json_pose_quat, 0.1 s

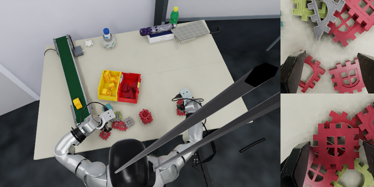R 357 -307 22, 47 14 -87, 33 -94 2, 62. L 271 123 35, 16 -29 -94, -89 -46 -1, 62. Camera -29 -40 1004, 44 -3 -90, -9 -100 -1
{"right": {"position": [0.357, -0.307, 0.022], "rotation": [0.031, -0.954, -0.163, -0.250], "gripper": 0.062}, "left": {"position": [0.271, 0.123, 0.035], "rotation": [0.085, 0.841, -0.514, 0.148], "gripper": 0.062}}

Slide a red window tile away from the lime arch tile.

{"right": {"rotation": [0.031, -0.954, -0.164, -0.251], "gripper": 0.063}, "left": {"position": [0.259, 0.126, 0.045], "rotation": [0.089, 0.905, -0.358, 0.213], "gripper": 0.063}}
